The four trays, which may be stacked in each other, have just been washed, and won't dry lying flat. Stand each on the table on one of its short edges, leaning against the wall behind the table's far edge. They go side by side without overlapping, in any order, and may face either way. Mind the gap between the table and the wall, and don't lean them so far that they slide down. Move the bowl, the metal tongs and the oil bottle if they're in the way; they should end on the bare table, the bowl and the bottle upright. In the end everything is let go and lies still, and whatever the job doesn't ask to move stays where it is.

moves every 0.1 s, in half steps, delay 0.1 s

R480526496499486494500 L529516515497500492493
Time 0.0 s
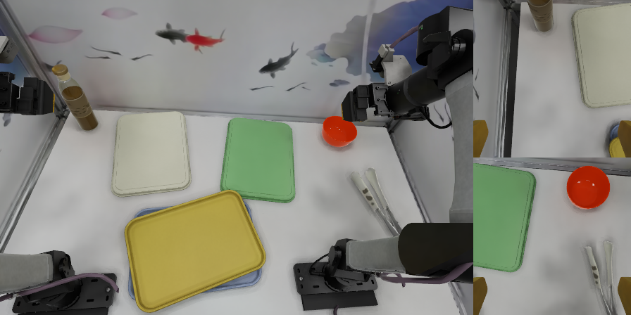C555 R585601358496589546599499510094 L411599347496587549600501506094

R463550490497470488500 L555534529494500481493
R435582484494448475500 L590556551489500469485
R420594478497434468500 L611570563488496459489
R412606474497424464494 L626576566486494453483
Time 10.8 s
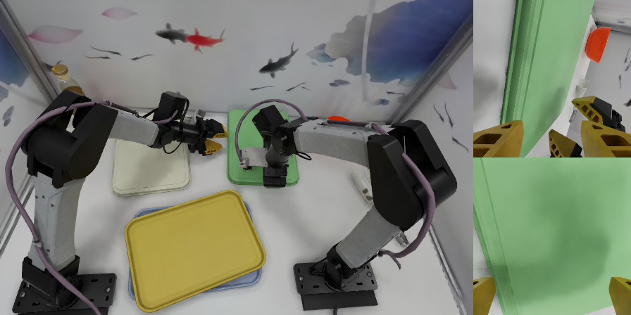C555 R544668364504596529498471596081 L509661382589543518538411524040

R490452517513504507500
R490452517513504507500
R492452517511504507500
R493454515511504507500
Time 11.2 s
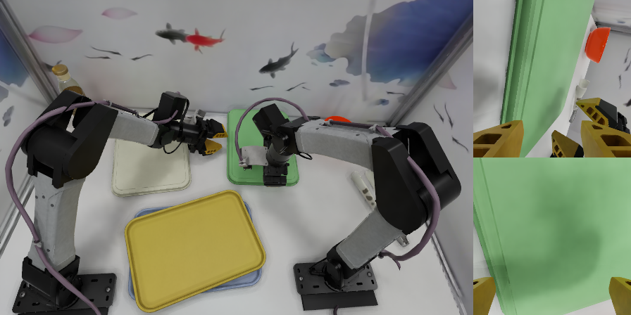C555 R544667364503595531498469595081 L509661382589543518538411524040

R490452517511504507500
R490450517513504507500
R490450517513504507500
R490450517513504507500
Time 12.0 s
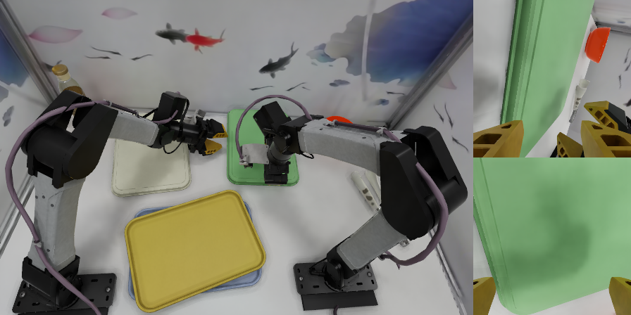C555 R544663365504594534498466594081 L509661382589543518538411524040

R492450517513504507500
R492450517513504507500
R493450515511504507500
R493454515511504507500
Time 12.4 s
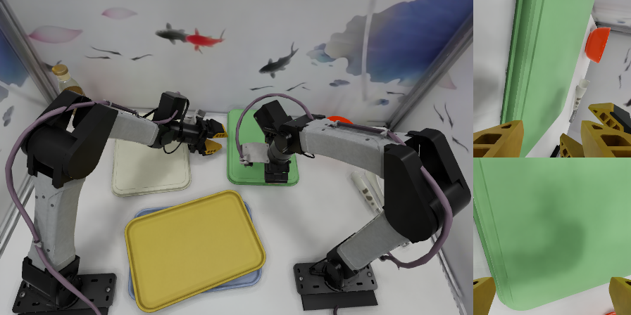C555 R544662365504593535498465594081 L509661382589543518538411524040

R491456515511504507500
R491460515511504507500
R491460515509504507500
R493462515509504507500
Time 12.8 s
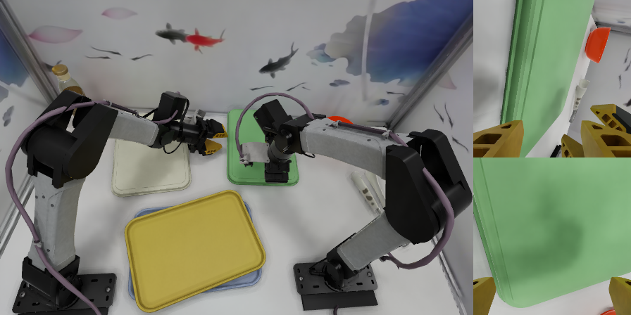C555 R544661365504593536497464593081 L509661382589543518538411524040

R491462515509504509500
R493468513509504507500
R497480508506504505500
R500494502
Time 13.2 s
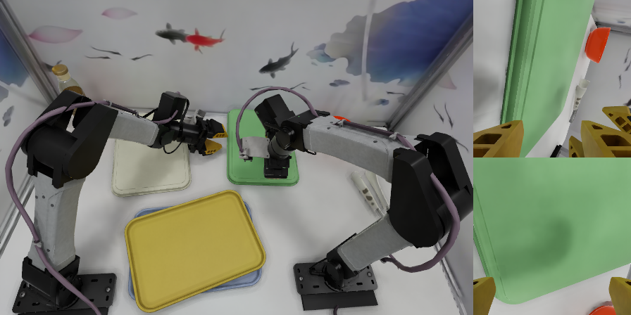C555 R543657367502592540500460592081 L509661382589543518538411524040

hold
hold
hold
R499528492486498499506
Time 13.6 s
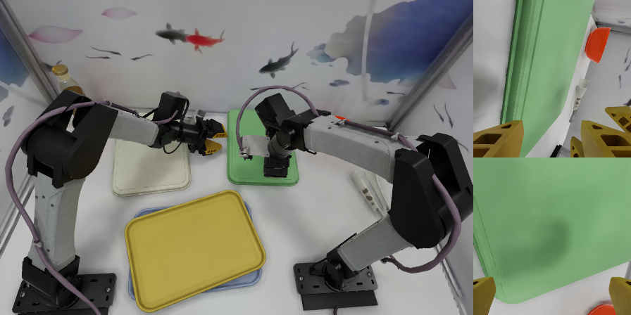C555 R543656367501592540501460592081 L509661382589543518538411524040

R496556484474496500506
R492580479464494501510
R491598471456494500507
R494582477466494503500
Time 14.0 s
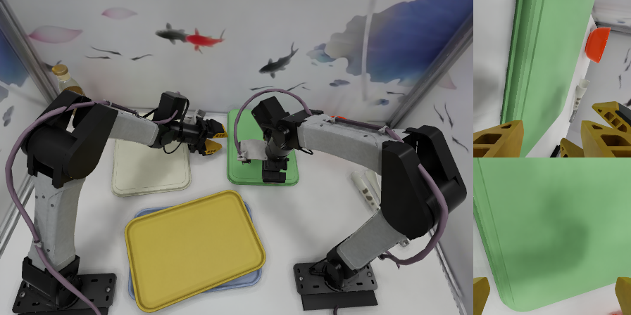C555 R542663364503595530499470595091 L509661382589543518538411524040

R497562488478496504500
R499548494487496505500
R501550494490496503500
R505546488488496501500
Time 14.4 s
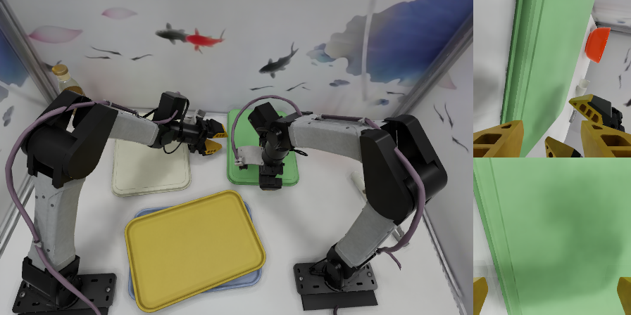C555 R541669364501597523499477597093 L509661382589543518538411524040

R512542483486498497500
R514538481488498497500
R514536483488498497500
R513536487488498497500
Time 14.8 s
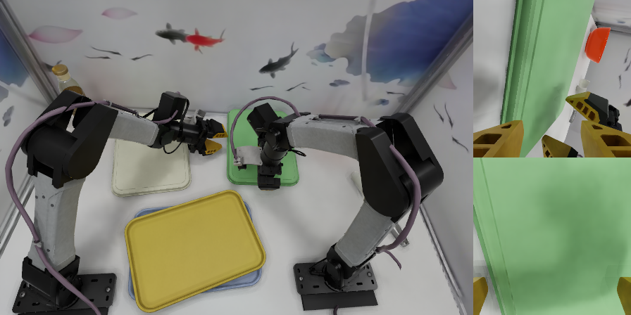C555 R540670364500597523499477597093 L509661382589543518538411524040

R513534493488498497500
R510528499490498499500
R507520507494498499500
R503516510494496499500
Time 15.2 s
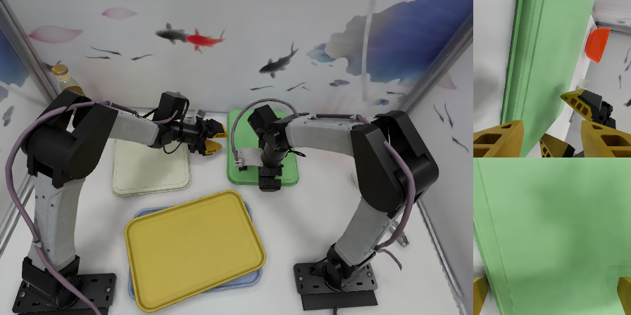C555 R542673364502598520499480598093 L509661382589543518538411524040

R500512516
R498508522
R500506524
R500504524
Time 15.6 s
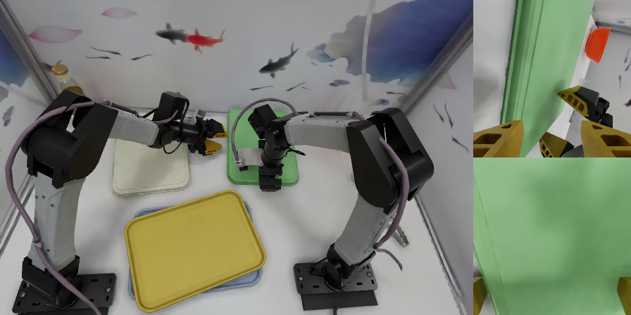C555 R542674364502599517498483599093 L509661382589543518538411524040

R500504522
R500504522
R500504522
R500504522
R500504522
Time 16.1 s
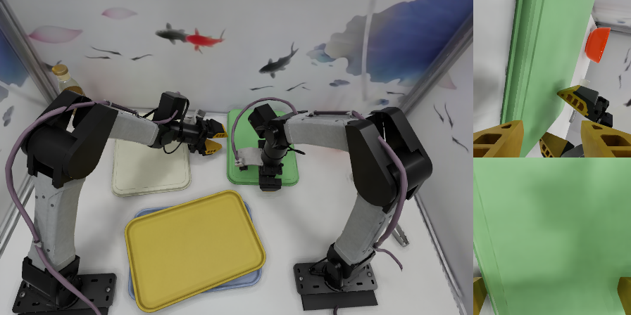C555 R542674364502599516498484599094 L509661382589543518538411524040

R500504520
R502504522
R502504522
R500504520
R500504520
R500504520
R500504520
R500504520
R500504520
R500504520
R500506520
R500502522506500501500
R500498524506500501500
R498494524506500501500
R498490526508500503500
R497488528508500503500
R497484528510500501500
R497482528512500501500
R497478528512500501500
R497476528514500501500
R497474528514500501500
R497470528516500502500
R497468528518500502500
R497464528518500502500
R497462528520500502500
R497458528520500502500
R497454528522500502500
R497452530524500502500
R497452530524500502500
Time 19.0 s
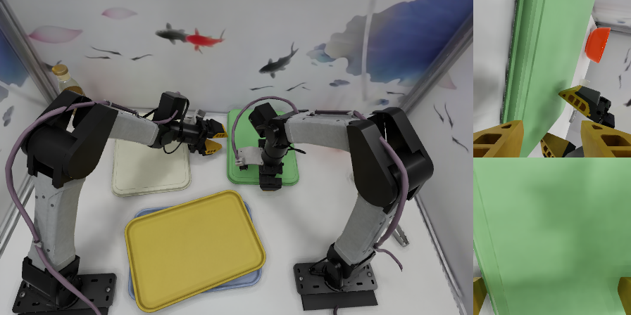C555 R542673364501599516497484599094 L509661382589543518538411524040

R497452530524500500500
R497452530524500500500
R499452530524500500500
R499450532526502500500
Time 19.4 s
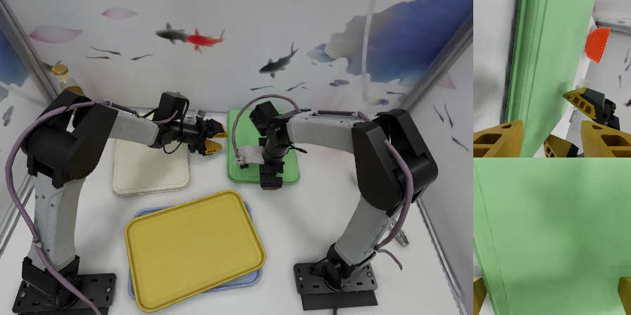C555 R542671364500598517497483598094 L509661382589543518538411524040

R499450532526500500500
R499452532526502498500
R499452532526502498500
R501452532526502498500
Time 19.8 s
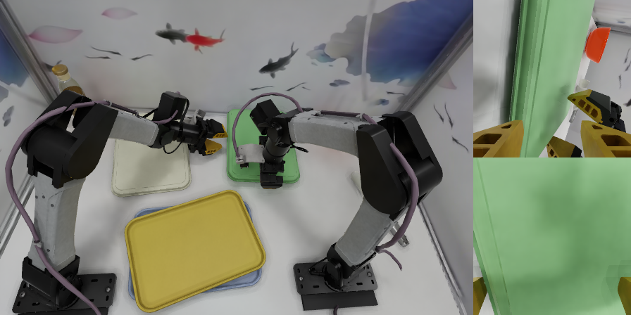C555 R541669364500598519497481598094 L509661382589543518538411524040

R501450532526502500500
R501450532526502498500
R501452532526502498500
R503452534526502498500
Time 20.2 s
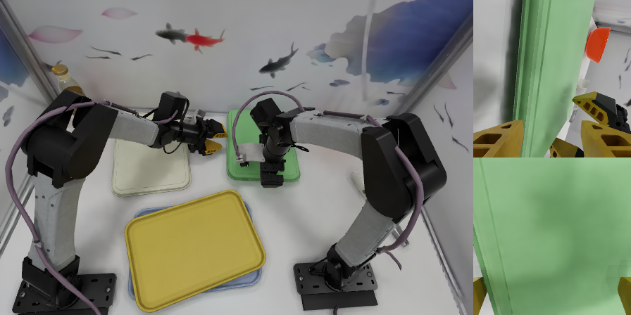C555 R541667365499598521497479598094 L509661382589543518538411524040

R503452534526504498500
R503450534526504498500
R503450534528504499500
R503448534528504499500
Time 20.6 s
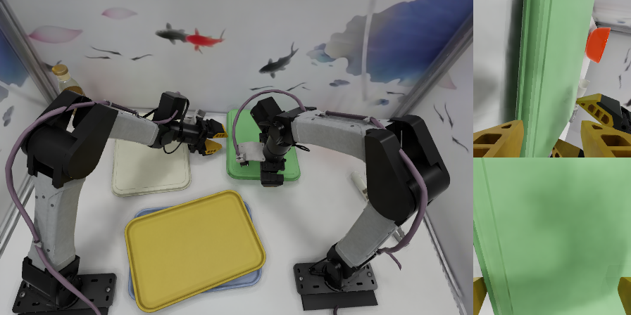C555 R541666365499597523496477597094 L509661382589543518538411524040

R503450534528504499500
R505452535528504499500
R505452535526504496500
R507452535526504496500
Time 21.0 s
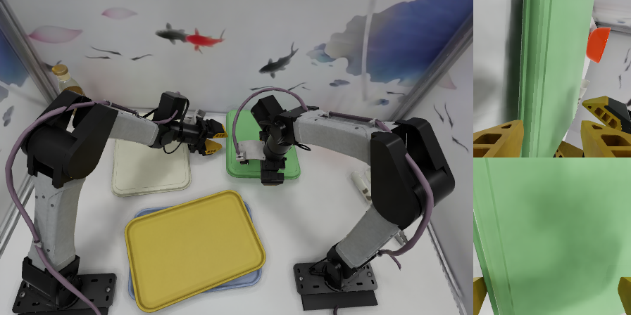C555 R541664365498597525496475597094 L509661382589543518538411524040

R507452535528504497500
R507450535528506497500
R507450535528506497500
R507452535526506496500
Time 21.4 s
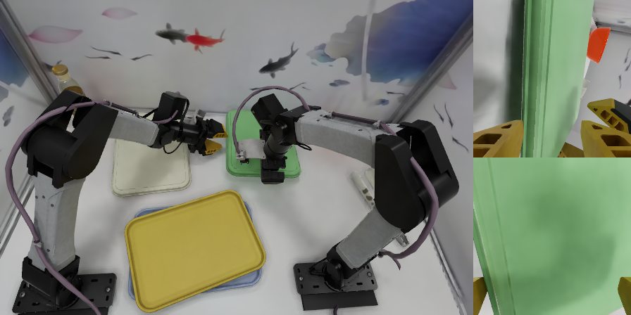C555 R540662365498596527496473596094 L509661382589543518538411524040

R507452535526506496500
R509450535528506497500
R509452535526506496500
R509456535524506496500
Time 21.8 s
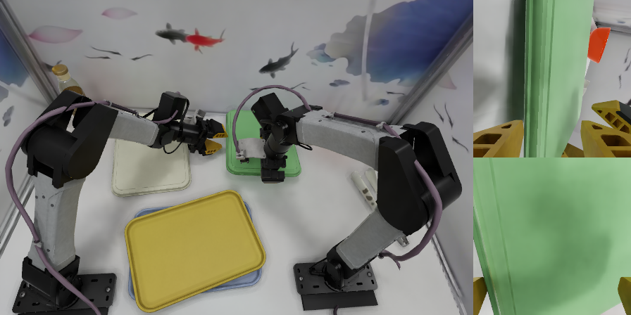C555 R540660365498596529495471596094 L509661382589543518538411524040

R509460535524506496500
R509462535524506496500
R509462533522506496500
R509462533522506496500
R509462533522506496500
R509466533522506496500
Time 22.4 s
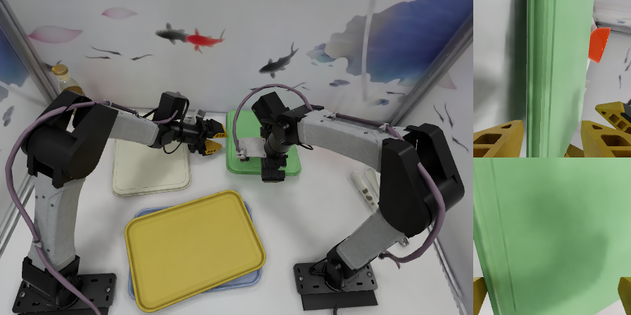C555 R540659365498595530496470595094 L509661382589543518538411524040

R509468533520506496500
R509470533520506496500
R509470531520506496500
R509470531520506496500
R509470531520506496500
R509472531520506496500
R509472531520506496500
R509472531518506496500
R509472531518506496500
R509472531520506496500
R509472531518506496500
R509472531518506496500
R500500500500500500500
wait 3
R500498504 L506514503502500500500
R499496506 L512528503506500501500
R499494508 L520534502
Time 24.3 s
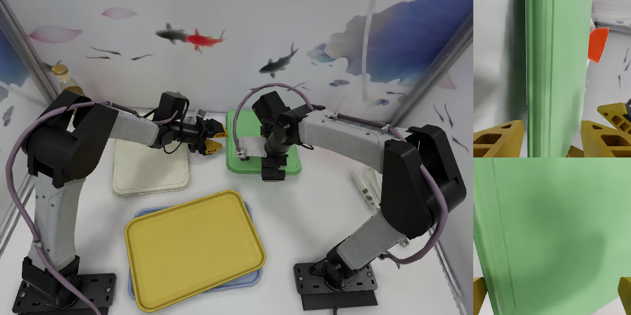C555 R540658366498595531496469595094 L510662383589542518538410523040

R499494512 L526534502
R499492514 L530524505
R498492516 L533512513
R499494514 L525504516
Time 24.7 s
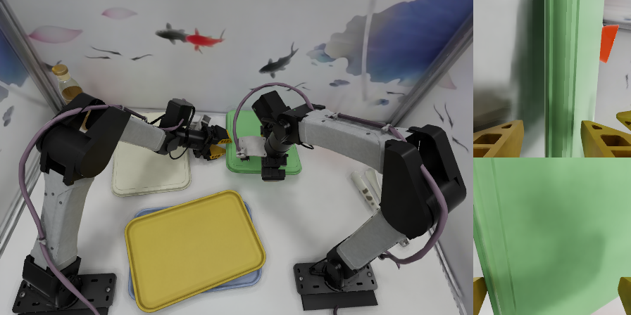C555 R540658366498595531495469595094 L513667382589543517539410522040

R501496514 L513504513
R501496514 L505504511
R501496514 L503504510
R501496514 L503504510
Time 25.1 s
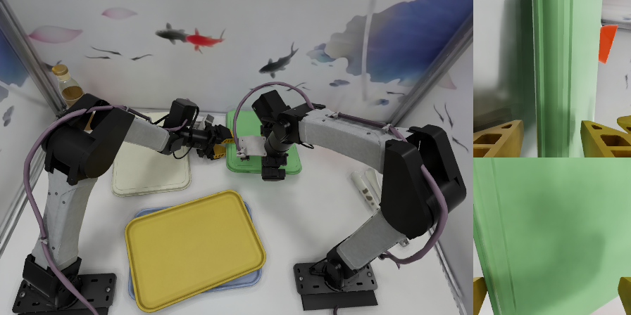C555 R540658366498595531495469595094 L515667383589542518539410521040

R501496514 L503504508
R501496512 L502504504498498500460
R501496512 L500504502498498500460
R501496514 L498504498498500502476
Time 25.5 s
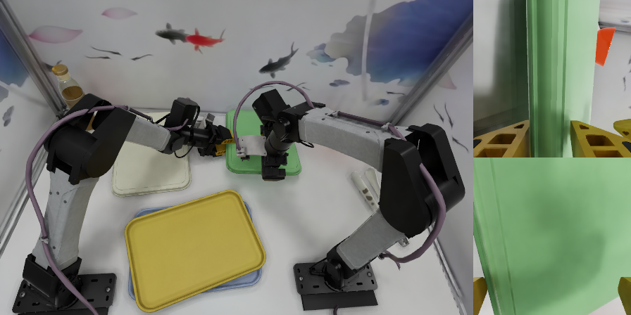C555 R540658366497595530495470595094 L516667384589542518538410521025

R501496514 L498504498500500502476
R499496512 L498504498500500500476
R501496512 L498504498
R501496512 L498504498
R501496512 L498504498
R501496512 L498504498
R501496512 L498504498
R501496512 L498504498
R501496512 L498504498
R501496512 L498504498
R501494512
R501494512
R501494512
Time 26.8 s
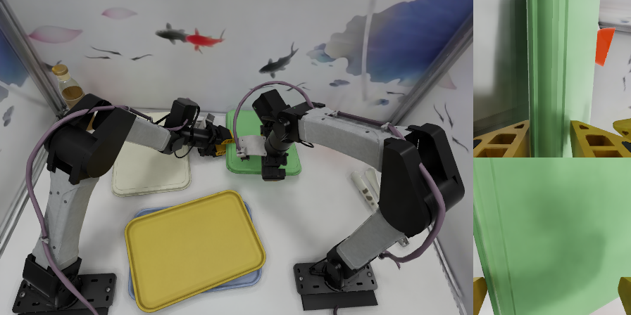C555 R540658366497596530495470595094 L516667384589542519538410521025

R501494512
R501494512
R501494494
R500494478
R504494460
R505492444
R535470431
R561462411492500497500
R584464416482508504494
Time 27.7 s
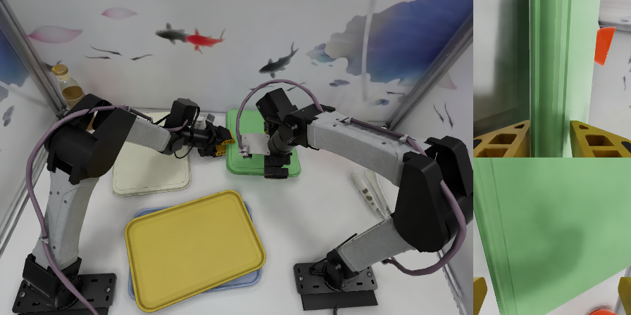C555 R542651363497593537497463593094 L516667383589541518538410521024

R595470433475514514494
R589488450466520523488 L500482498504498496490
R568496462465518531491 L500464496511496489490
R551492473466518537487 L501446494515496485490
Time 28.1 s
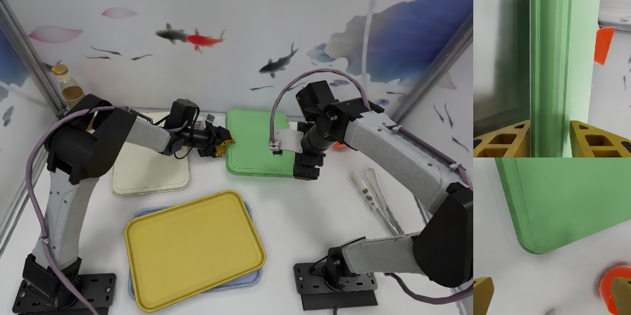C555 R561643358499595531513470594082 L516667383589540519537409519024

R543492472466518541491 L503428494516496481490
R541496474466520543487 L505410494516496479490
R538498476466520545491 L506394497518496478490
R534494479466520545487 L506390499520496476480
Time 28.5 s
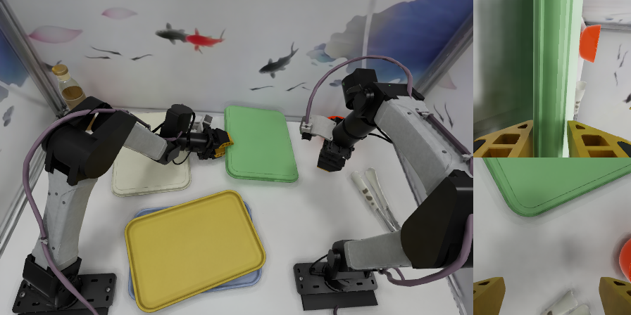C555 R576639359490597520535484592065 L515664381592533524531406512020

R532492483467520547491 L506388499520494476482
R531490487469522547487 L504390496522494478484
R533488489471524548491 L504384496526496478485
R523488490476520544490 L503374488544500486485
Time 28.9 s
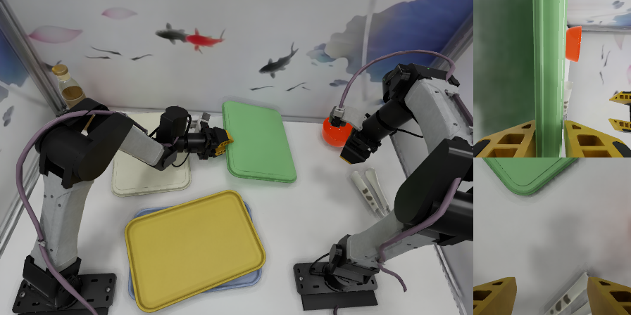C555 R589636359476597509553505585048 L515659380592525528524403508016

R513490491480518540494 L500364480559502495490
R489496489487508533500 L499358470574506505490
R473500487492502525500 L497358468583508510490
R461502484492498521500 L495366465587510514490
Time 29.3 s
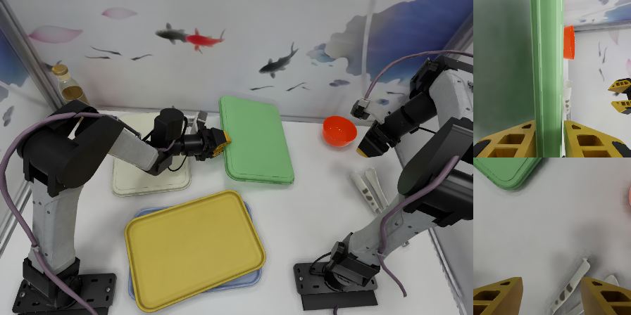C555 R597634361467594507561516578041 L513653375591524533528404494015

R461502482492498519500 L493376463589508516490
R461504482490498519500 L493378463589508518490
R462504480490498519500 L493380463589508518490
R467504487493498515500 L489386463588508520490
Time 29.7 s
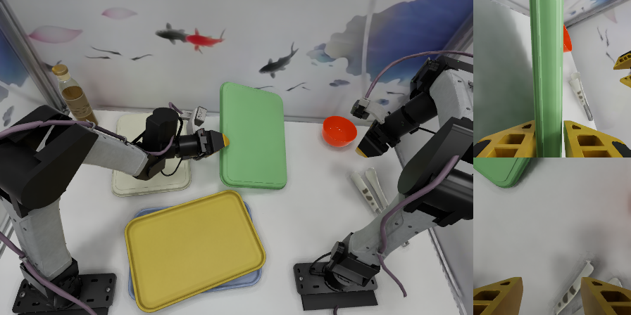C555 R596633360464593506560518578041 L511645367590526536539415464015

R477506490495498512500 L487394465588506520490
R483508490495498508500 L485402464588506522490
R489508493495498506500 L485408464586504524490
R492506495 L483412464586502526490
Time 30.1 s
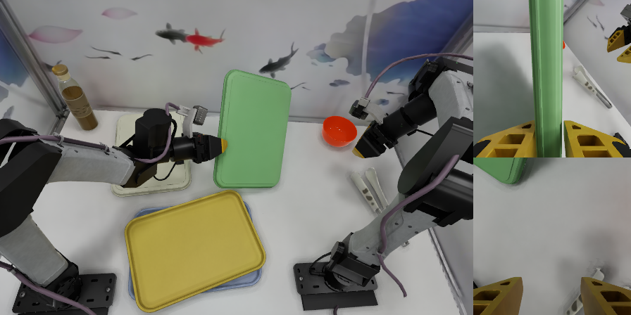C555 R593634359459591505559522577041 L509637360589524539545437437016

R496504498 L481414466584502526490
L479418468584500526490
L479418468584500526490
L479426470582504526490
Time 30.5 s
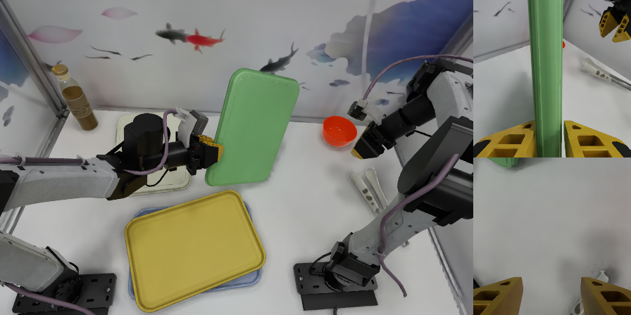C555 R592634359458591504559524578041 L506632353587524544550468419016

L481434472582506526490
L482448474580510526490
L485458472578514525490
L484466474576516527490
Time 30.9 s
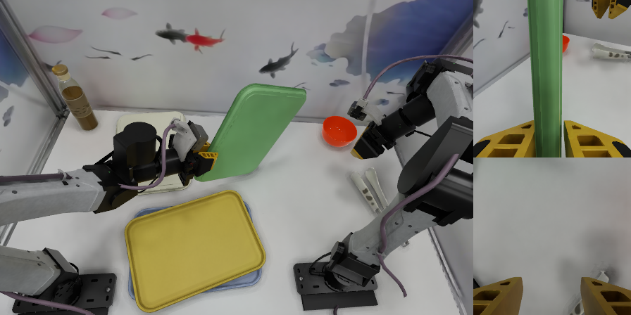C555 R592634359458591504558524578041 L503631348585524547548503412016

L484472474574518527490
L485476472574518527490
L487478473572520529490
L487478471572520529490
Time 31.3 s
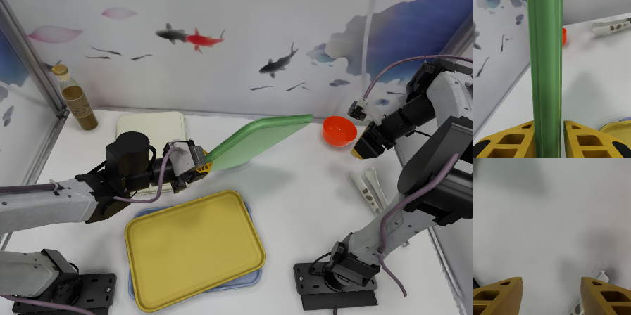C555 R592634359458591504558524578041 L500634344585525547536537414016

L489476471572520527490
L489476471572520527490
L490472473572522525490
L490468475572522525490
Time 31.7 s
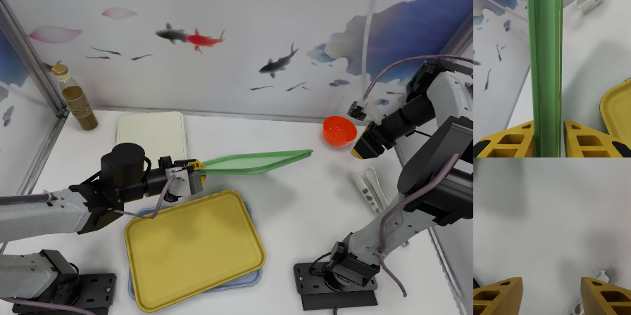C555 R592634359458591504558524578041 L496640339584529545518564425015

L492464475574522523490
R472500503498504502500 L494460473576522523490
R441500510496506504500 L494462473574524523490
R416496514493512505500 L494462475574524521490
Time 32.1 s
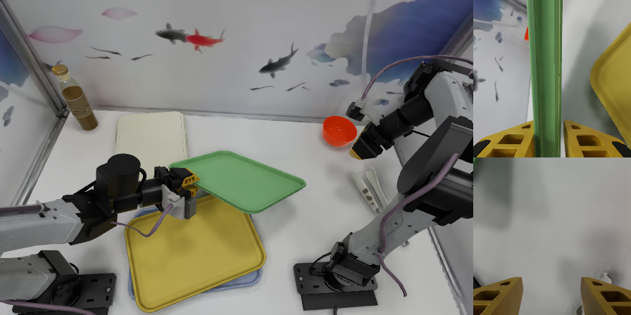C555 R590635358458591501557526578040 L493645335583533545496583445015

R410490520495518508500 L494464477574522521490
R408484519497522510500 L500462482567520516490
R406478519499524510500 L503454486559518512490
R404476519499526510500 L506446497544514502490
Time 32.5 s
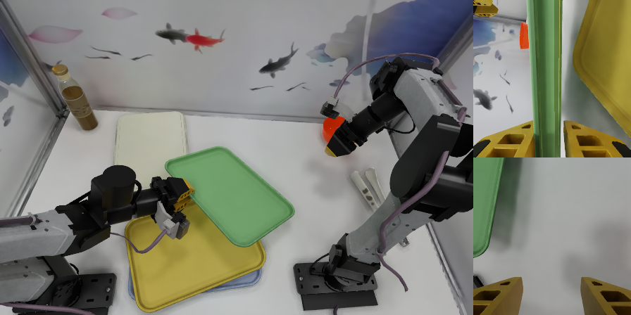C555 R575637361456590496557531576040 L490649331582536545476592469015

R404474519497526512500 L510440501533510495490
R404476517495526514500 L512442501523506490490
R404476519495526514500 L512442501519506488490
R412478518495524514500 L512442501517504486490
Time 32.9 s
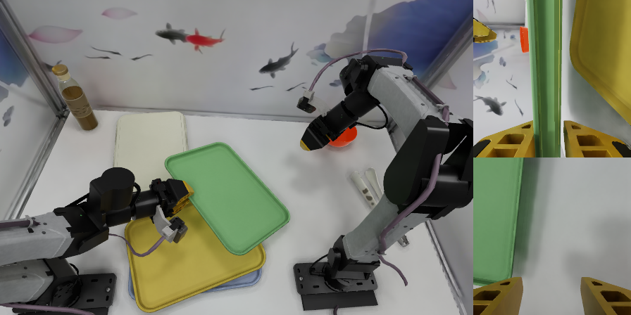C555 R559637364453588497561535571040 L490649330582536545470593479015

R420480517495524512500 L512442501515504485490
R451482513497520510500 L512450501511504487490
R475482510497516508500 L510466501507504491490
R491484509499512506500 L508474503505504494490
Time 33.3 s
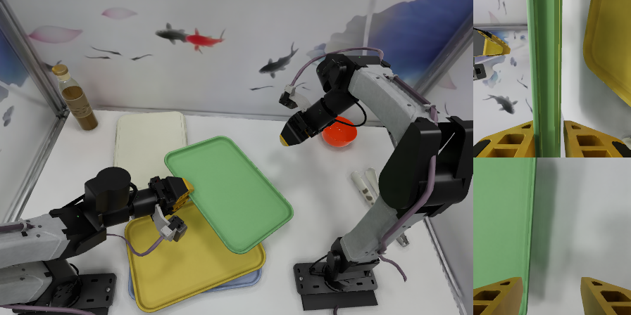C555 R548636365451587498564538566040 L490645331583531547474595484015

R493484511501508506500 L508480501503504494490
R493484511503506506500 L508482501502504496490
R493484511503506506500 L506486501
R495486512506504505500 L504490502
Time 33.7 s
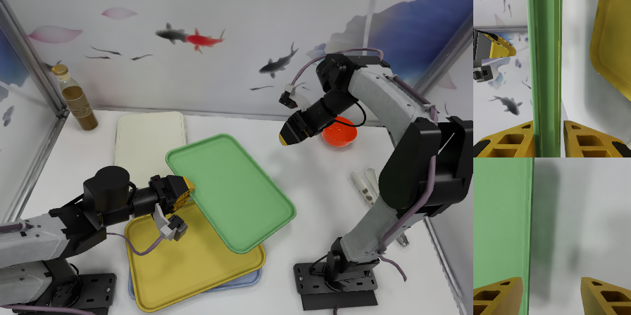C555 R548636365450587498566540564040 L491643330584529546475596486015

R497486510506502503500
R499488506
R499490506 L500504500
R500492504
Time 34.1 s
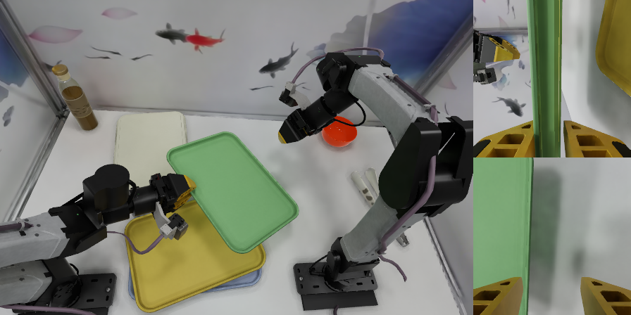C555 R547635366449586499566540563040 L492642330585528545476596487015

R502494502
R502494500
R502496500
R502496500
R502496500
R502496500
R502496500
hold
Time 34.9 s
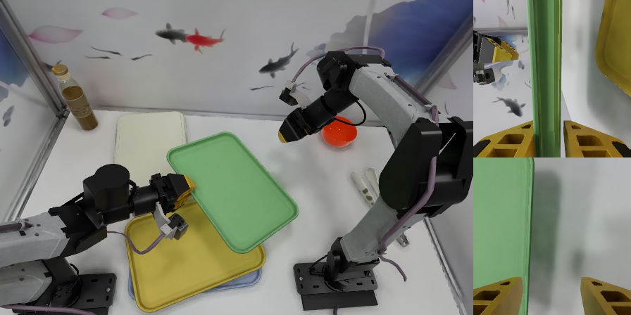C555 R547635366449586500566540563040 L492642330585528545476596486015

hold
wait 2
R486520481489498493500
R469540463475496484500
R457562444464494477500
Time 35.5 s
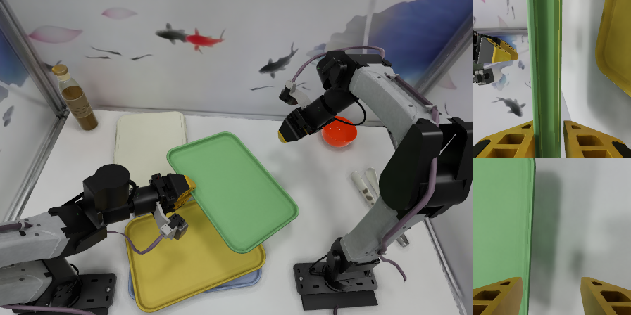C555 R546634365449586499566539564040 L492642330585528545476596486015

R454582435455496470500
R467590445456502472500
R480588454464504475500
R491578463474506481500
